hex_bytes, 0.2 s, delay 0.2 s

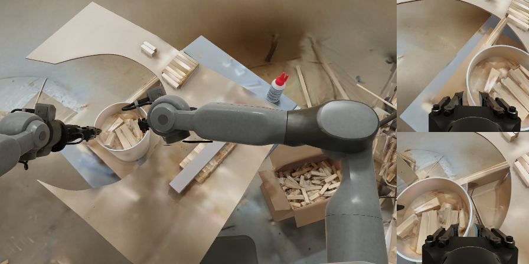R -163 815 440, -35 85 40, 87 14 47, 30. L -328 813 412, 20 85 49, 98 -14 -17, 31. Camera 961, 0 89 45, 100 0 0

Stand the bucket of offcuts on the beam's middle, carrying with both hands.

8067FA8048057F87F3FFF8018037FC800800800FFF
